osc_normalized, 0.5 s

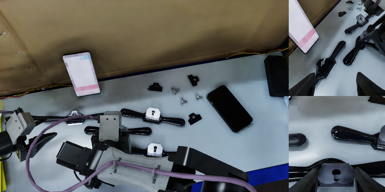R 329 87 34, 67 -28 -68, -24 -96 15, 43. L 354 269 111, 36 -82 -44, -92 -40 1, 50. Camera 112 50 739, 41 -8 -91, -19 -98 0

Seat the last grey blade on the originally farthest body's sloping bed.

[0.009, 0.001, -0.041, -0.013, -0.009, -0.001, 0.14, 0.000, 0.000, 0.000, 0.000, 0.000, 0.000, -0.10]
